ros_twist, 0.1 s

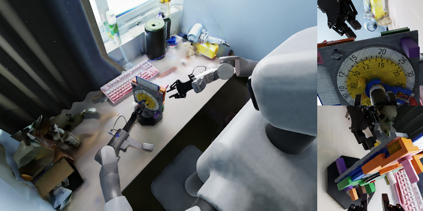R 376 -99 165, 50 73 -47, 80 -17 58, 21. L 421 45 140, 30 -95 -1, 14 6 -99, 40. Camera 91 256 798, 37 -36 -85, -69 -72 0

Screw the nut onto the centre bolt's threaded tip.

right_twist: {linear: {x: 0.000, y: 0.000, z: 0.000}, angular: {x: 0.00, y: 0.00, z: 0.00}}
right_gripper: {position: 0.021}
left_twist: {linear: {x: 0.004, y: -0.001, z: 0.003}, angular: {x: -0.56, y: 1.82, z: 0.04}}
left_gripper: {position: 0.040}
